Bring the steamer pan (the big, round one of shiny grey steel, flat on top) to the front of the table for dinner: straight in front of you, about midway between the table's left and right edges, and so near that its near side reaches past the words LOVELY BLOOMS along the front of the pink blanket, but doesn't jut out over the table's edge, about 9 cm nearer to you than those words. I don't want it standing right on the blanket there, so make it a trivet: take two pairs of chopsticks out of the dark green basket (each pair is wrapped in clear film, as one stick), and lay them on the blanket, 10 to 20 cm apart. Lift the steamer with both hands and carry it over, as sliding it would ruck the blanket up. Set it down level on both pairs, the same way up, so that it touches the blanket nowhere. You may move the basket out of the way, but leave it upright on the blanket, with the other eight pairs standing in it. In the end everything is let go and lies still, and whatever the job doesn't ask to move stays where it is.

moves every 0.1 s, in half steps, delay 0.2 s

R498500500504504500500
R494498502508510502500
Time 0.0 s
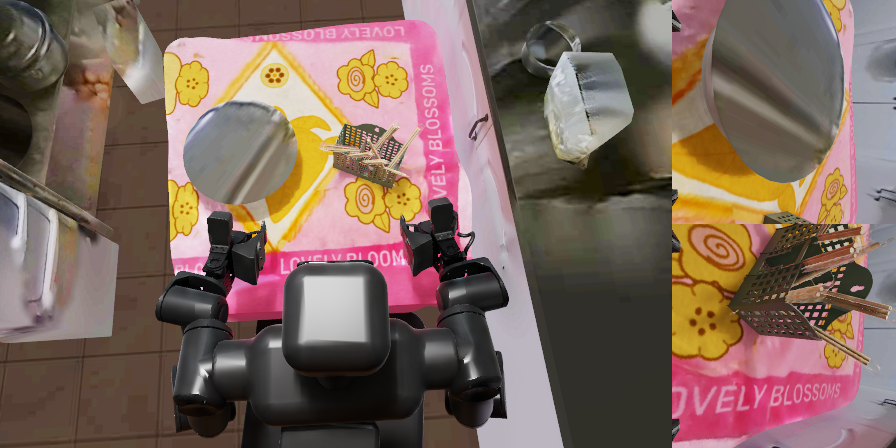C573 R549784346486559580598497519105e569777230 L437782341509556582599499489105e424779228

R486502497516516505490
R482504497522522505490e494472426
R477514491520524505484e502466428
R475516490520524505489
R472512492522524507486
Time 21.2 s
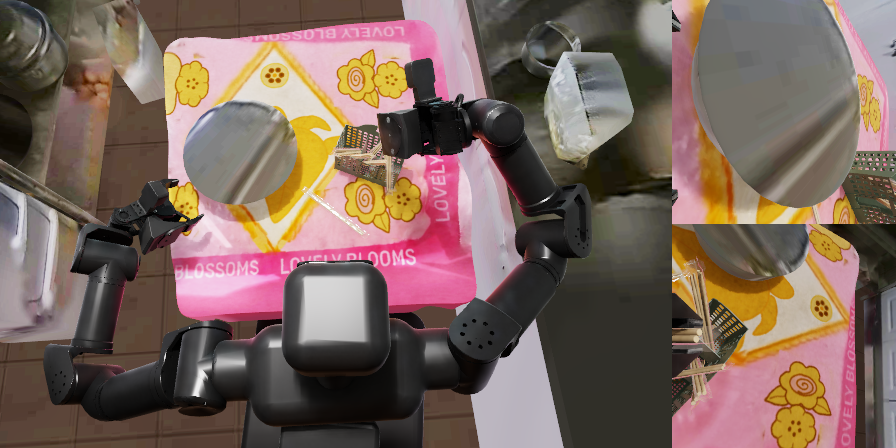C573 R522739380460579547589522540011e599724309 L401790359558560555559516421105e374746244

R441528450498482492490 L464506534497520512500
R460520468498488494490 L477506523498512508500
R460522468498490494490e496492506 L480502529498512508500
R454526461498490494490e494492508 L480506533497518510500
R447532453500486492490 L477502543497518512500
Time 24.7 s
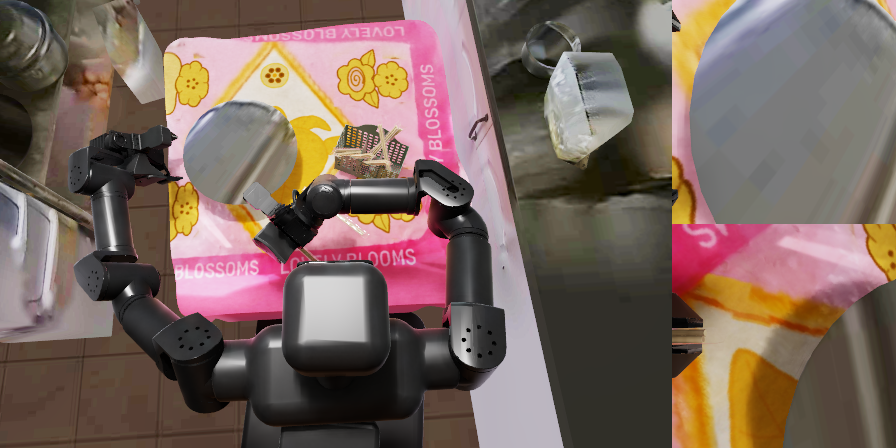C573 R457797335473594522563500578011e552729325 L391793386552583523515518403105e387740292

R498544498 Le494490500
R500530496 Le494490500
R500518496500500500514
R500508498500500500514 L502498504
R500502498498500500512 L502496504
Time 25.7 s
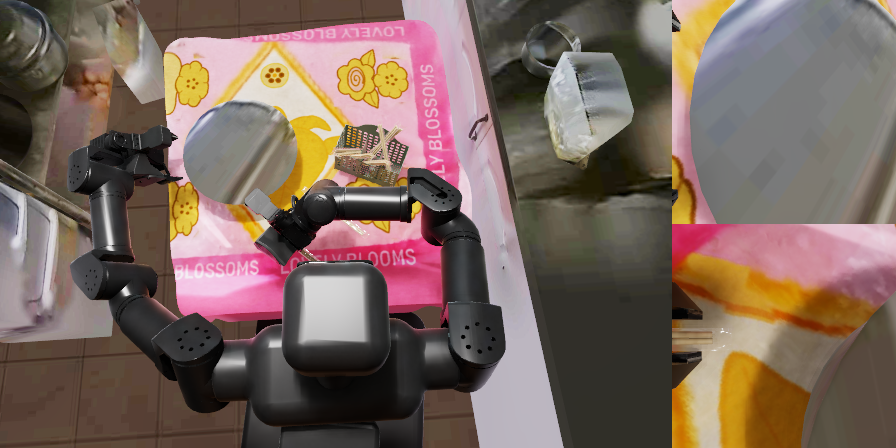C573 R456807336474594521563500577023e550734323 L391794386552583523515517403105e387739292

R500468496
R502464508506498504532
R507474522508498506532
R509484525508498506523
R507486518506498504507
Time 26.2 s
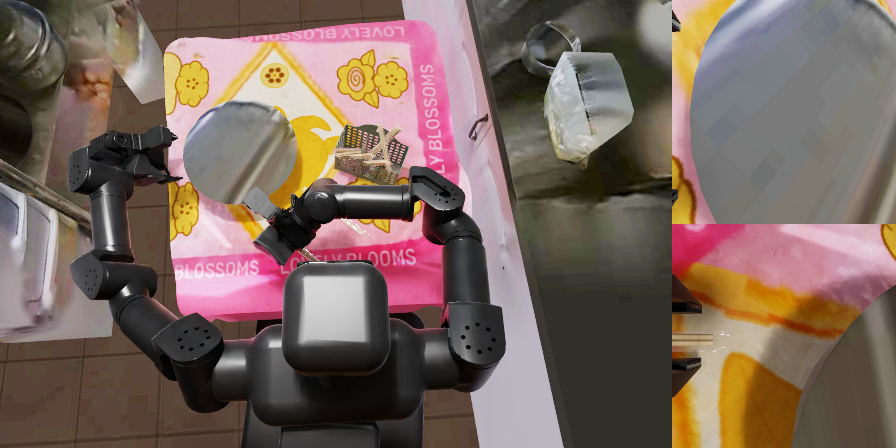C573 R456802337472593524563499578049e551733324 L391794386552583523515518403105e387739292

R505488512504498504500
R503490512
R505492510504500502500
R505492512504500502500
R505492512504500504500
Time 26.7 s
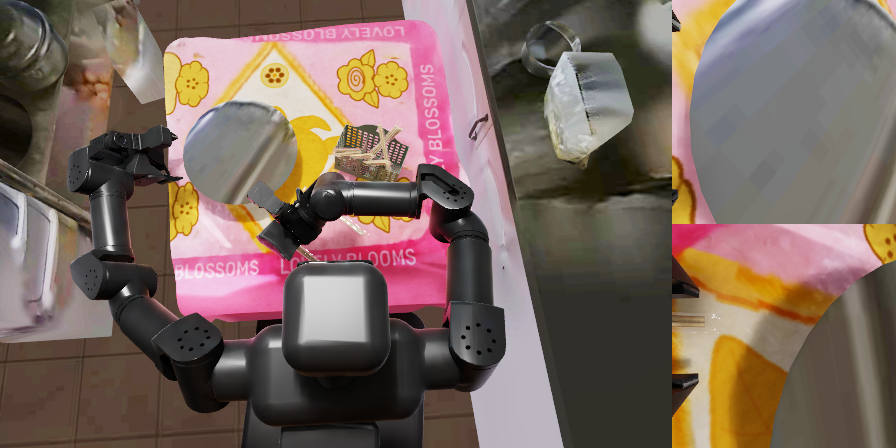C573 R457799340469591527562498579055e554732324 L391794386552583523515518403105e387739292

R503492510
R502496504
hold
hold
hold
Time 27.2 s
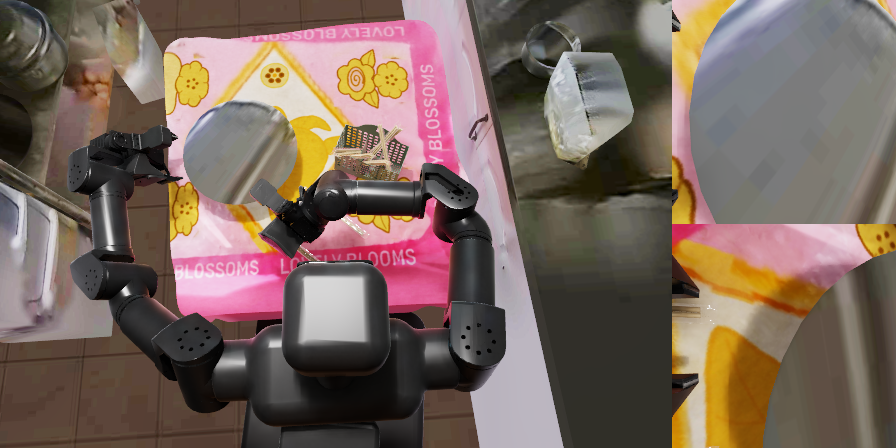C573 R458798342467590528562498579055e557732324 L391794386552583523515518403105e387739292

R508494529512496507528
R517490557521494513528
R521492555517496513520
R519492553517496513523
R517492553519496511518
R521498549517498509513
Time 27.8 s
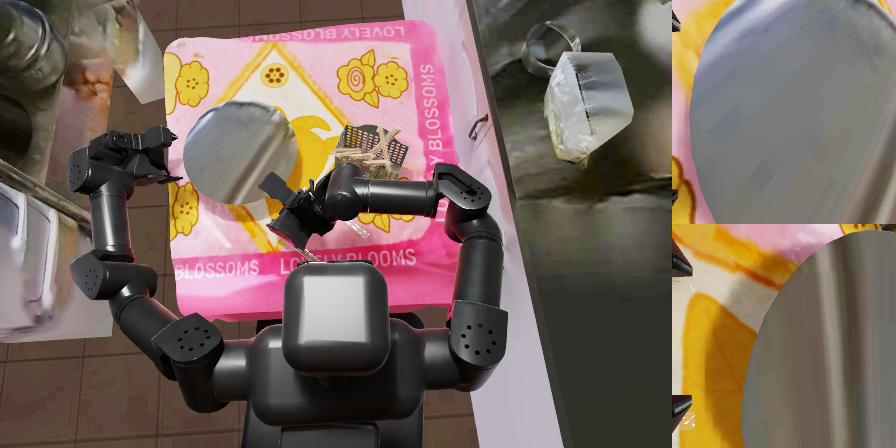C573 R460796353457581539558492581087e563731323 L391794386552583523515518403105e387739292

R513502525510498507500e521512491
R511502519508498504500e519514491
R507498520508498504500
R509498525508498504500
R507500520508498504500
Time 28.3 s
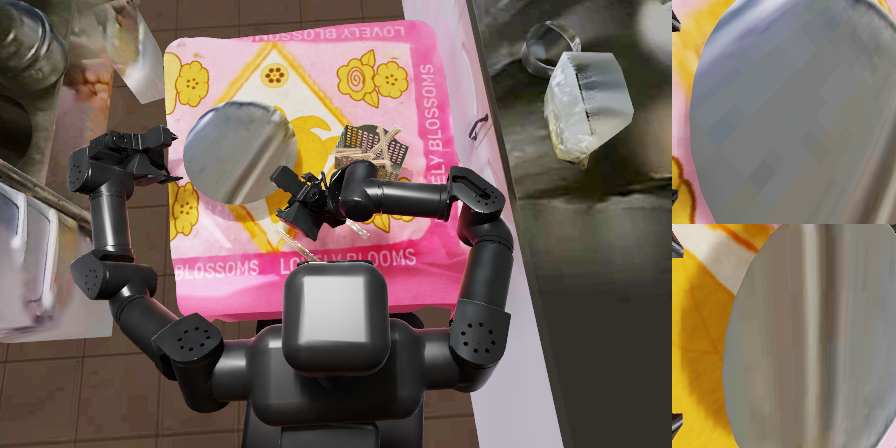C573 R463795362451573547557486581101e570733322 L391794386552583523515518403105e387739292

R509502515506500502500
R508504508504500502500
R506502508504498502500
R505502510504498502500
R505502510504500502500
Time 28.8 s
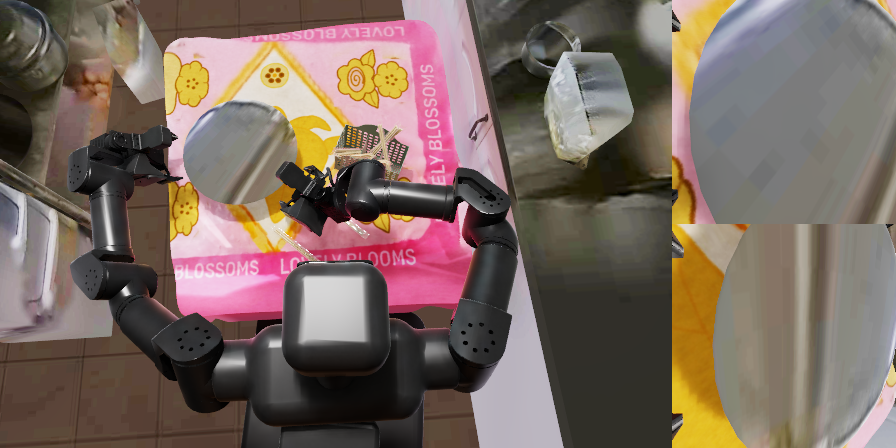C573 R464794367448569551557484581101e572733321 L391794386552583523515518403105e387739292

R506502508
R504504502
R502504502
R502504500
hold
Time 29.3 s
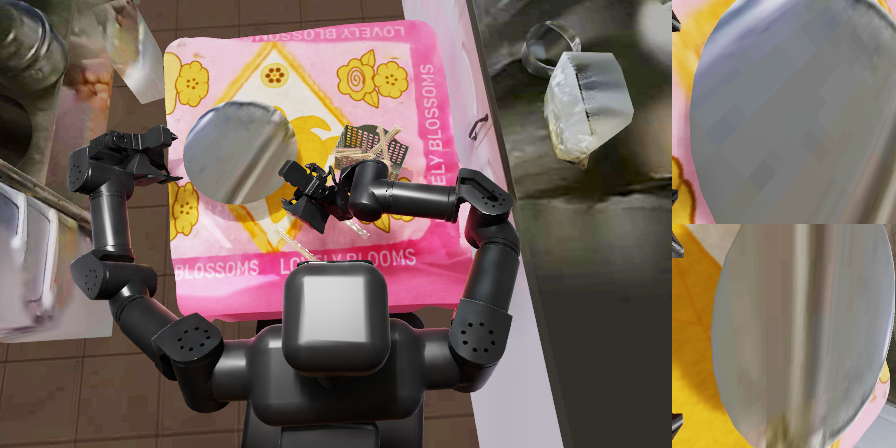C573 R465794368447568552557483580101e572733321 L391794386552583523515518403105e387740292

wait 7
R492504506 L508508500
R485510511 L516514503
R469516514 L530524500
R459522518 L538530496
R459516510 L537524488
R468508500 L529512482
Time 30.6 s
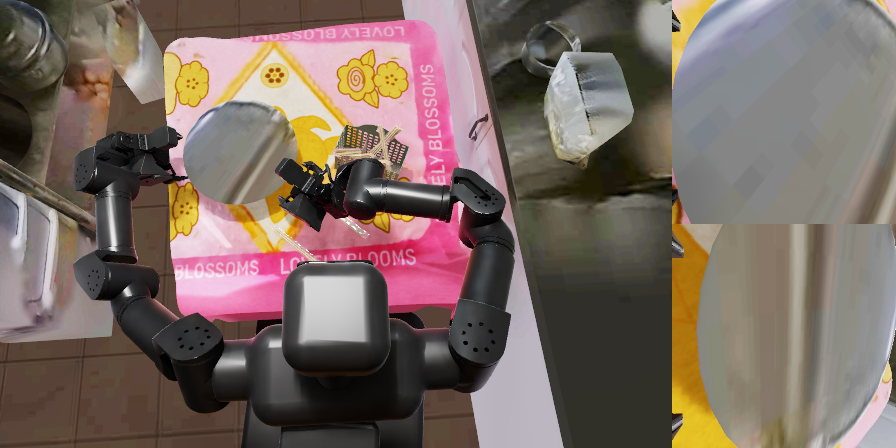C573 R460797372448567552557483580101e569734321 L396797387551582524516518403105e387741291

R474482494 L523486483
R472456492 L525464487
R472432496504496504500 L522444495502506496500
R472414500506496508500e498484506 L520436499502506496500
R474432500504496508500e498492504 L524458499502506496500
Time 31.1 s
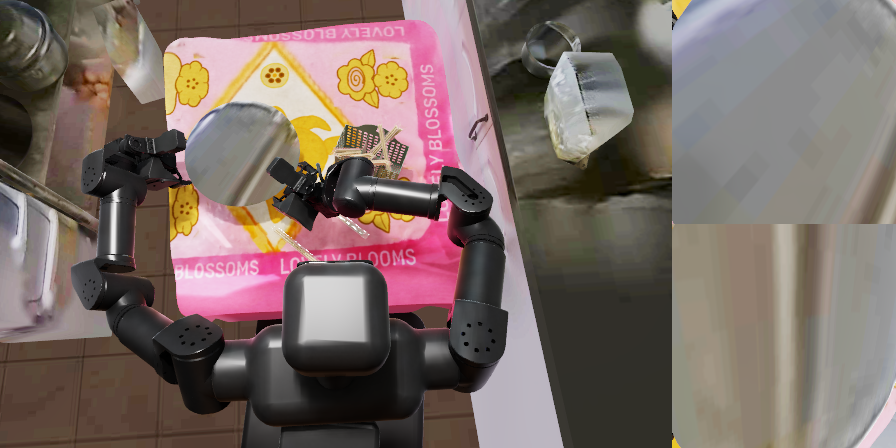C573 R459796371451570552557482580102e564734322 L398793384550584524518517403106e384742286

R476458501502498508500 L526478502502506496500
R478476495502498506500 L526492500502506496500
R478478495502498506500 L526494500502508496500
R476476495502498506500 L524494499500508496500
R476476497502496506500 L524494499500506496500
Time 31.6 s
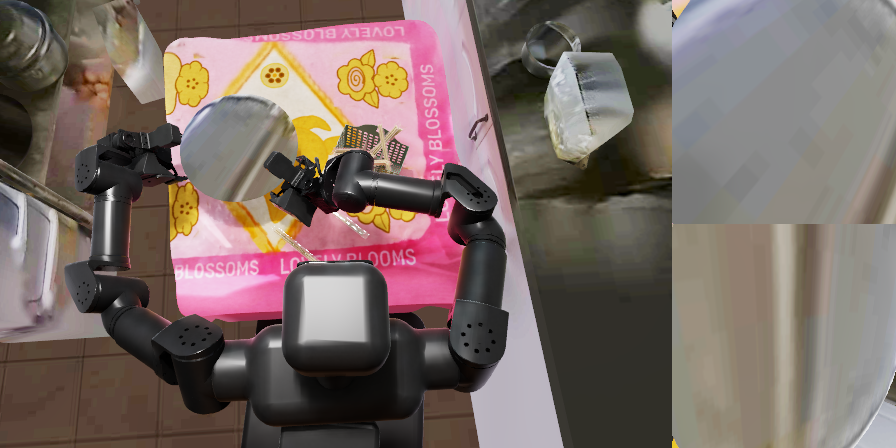C573 R458791372450569552558481580103e565733323 L397788384549584524518518403107e383741285

R476476497502496506500 L524494501502506496500
R476476497502496506500 L524494499502506496500
R476476497502498506500 L524494499502506496500
R476476497502498506500 L524494499502506496500
R476476497502496506500 L524494499500506496500
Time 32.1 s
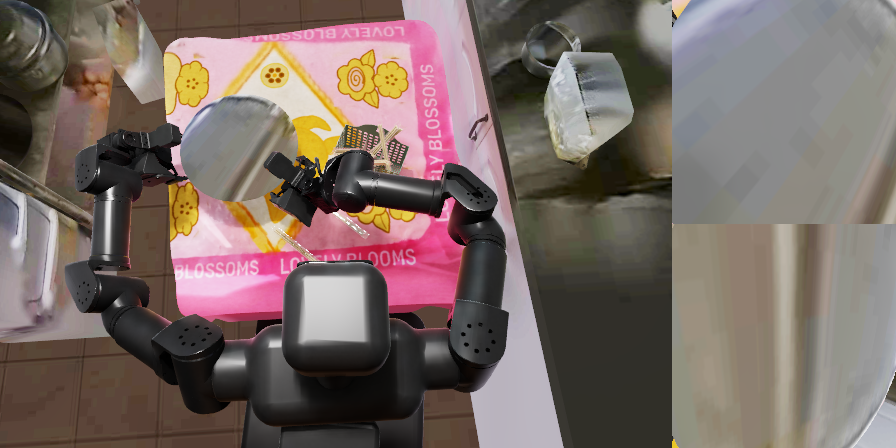C573 R458791372450569552558482580103e565733323 L397789384549584524518517403107e383741286

R476476495502496506500 L524494499500506496500
R476476497504496506500 L524494499502506496500
R476474497504498506500 L524494499502506496500
R476476495502498506500 L524494499500508496500
R474476494502496506500 L522494497500508496500
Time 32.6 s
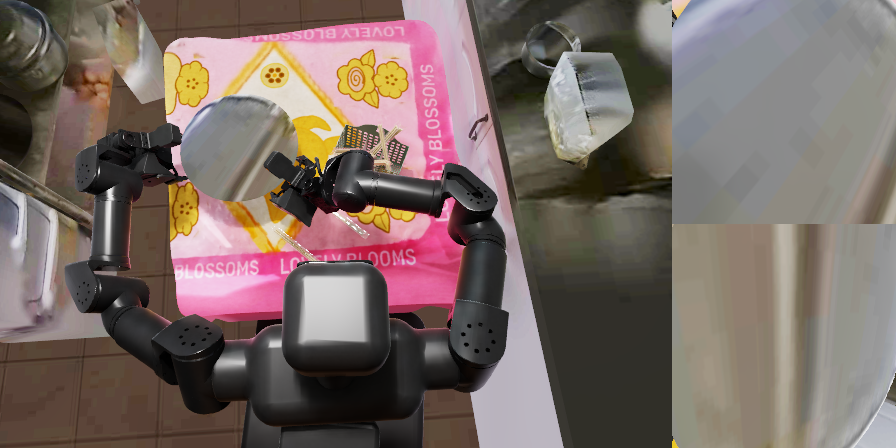C573 R459791372450569552558481579103e565733323 L398788384549583524518518403107e383741285

R474476494502496506500 L522494499502506496500
R474476494502496506500 L522494499502506496500
R479476489502496508500 L526494494502506496500
R483476481502498508500 L531494486500508496500
R494476464502500506500 L544494471500508496500
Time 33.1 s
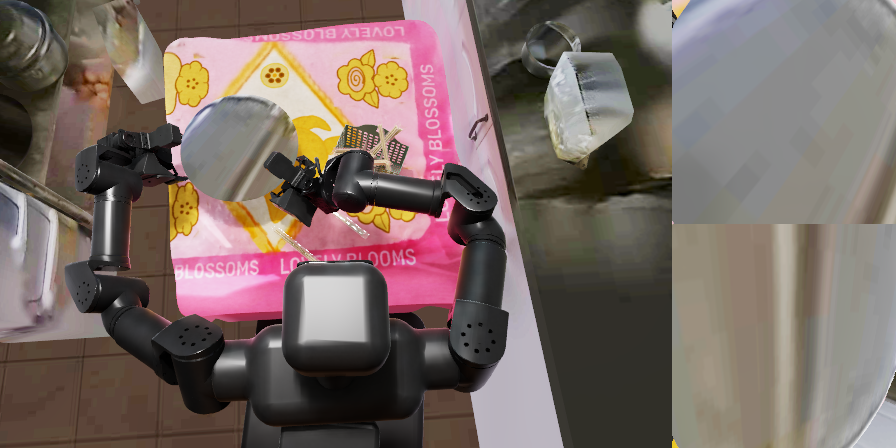C573 R459791372450569552557481580103e566733322 L398788383549583524518518403107e382741284

R503476450502500506500 L553494457500510496500
R510476436502500506500 L559496445502512496500
R514478431502500506500 L564496440502512496500
R508478438502498508500 L557496445500510496500
R510478440502500508500e531526478 L559494445500510496500
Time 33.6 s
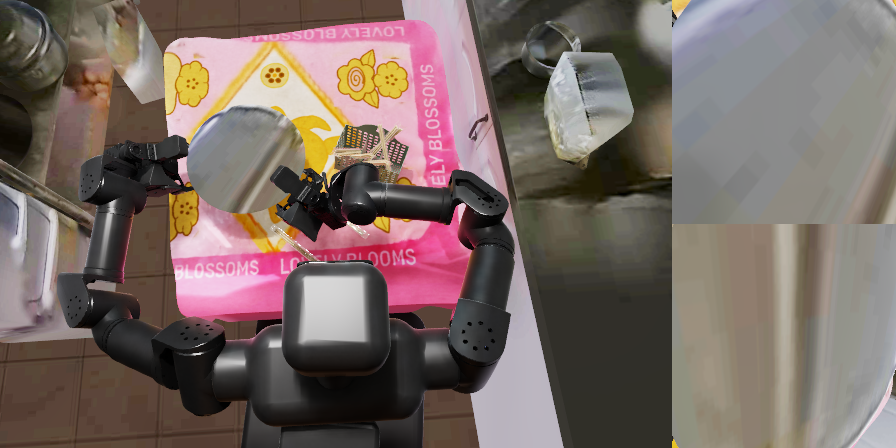C573 R465790360452569554560481578103e572736319 L404788374550583523516518403107e377741275

R514478435502502506500e531528476 L564494440500512496500
R516482431500500506500 L564496436500512496500
R518482433500500506500 L566496436500512496500
R520480435502502506500 L568496434498512496500
R520482435502500506500 L568496434498512494500
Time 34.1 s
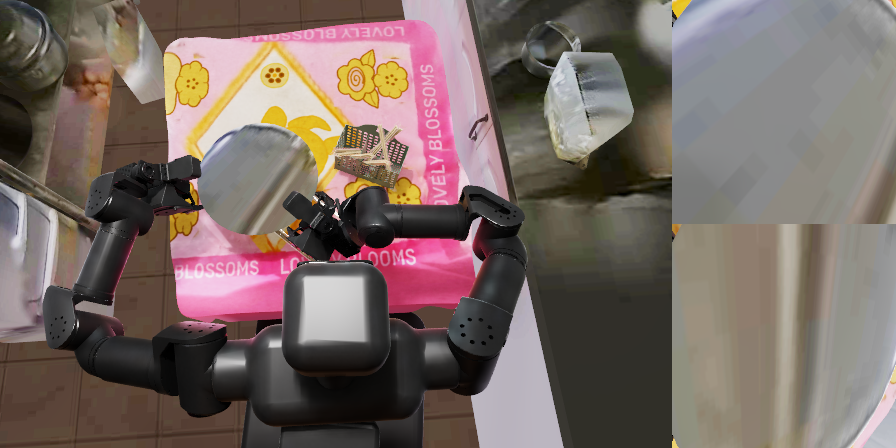C573 R473790345453569555562481576103e581741314 L413788361550584523513518403107e372738265

R526486437500500506500 L574496436498512494500
R533486442500502506500e540518462 L580496439498514496500
R533486446502502506500e540518460 L582496443500514496500
R539484454502502506500 L585496447500512494500
R545484459502502506500 L591496449498512494500
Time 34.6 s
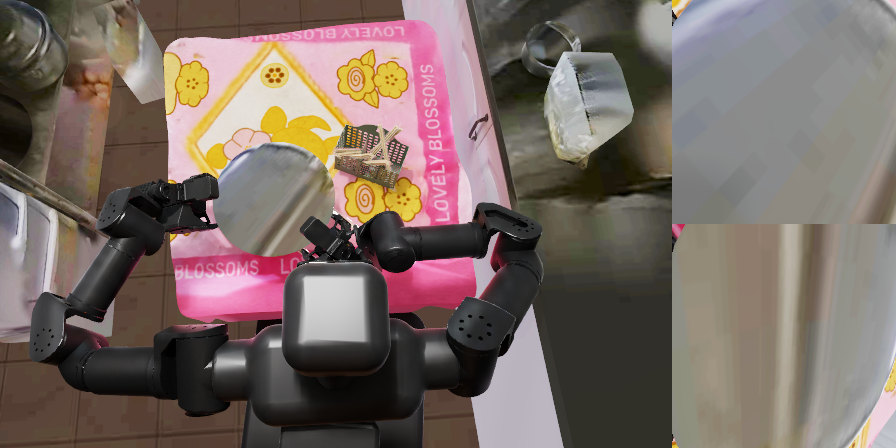C573 R483790330455569556564481575103e592743306 L424789350550584521510519402107e369734258

R546486465 L591496451498514494500
R548488467502502504500 L593496455498514494500
R550488469502504504500 L597494458498512494500
R548488471 L595494460498512494500
R523488481 L568492468498512494500
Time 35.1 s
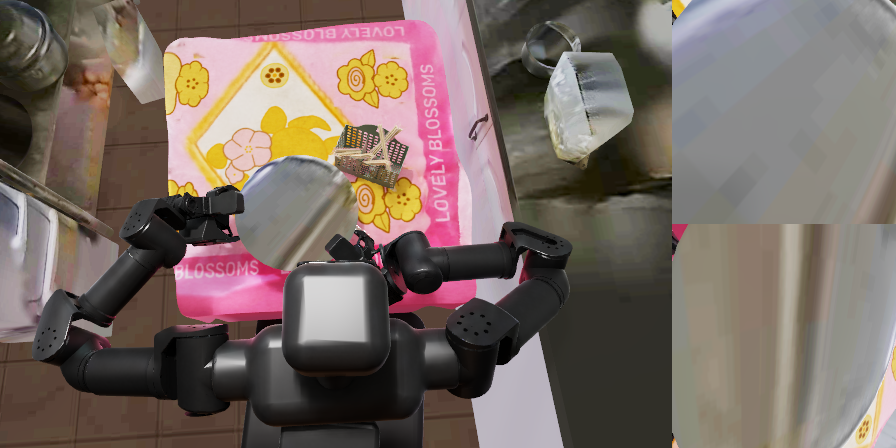C573 R498789321457569558567481572103e605741295 L440789342551584519507518402107e370736258

R513498487e522496469 L556502473498512494500
R511504489502500506514e520500465 L554512473498510494500
R515508489 L556514469498510494500
R500496494502500506500 L542504474498510494500
R492500498502500506500 L531506480498508494500
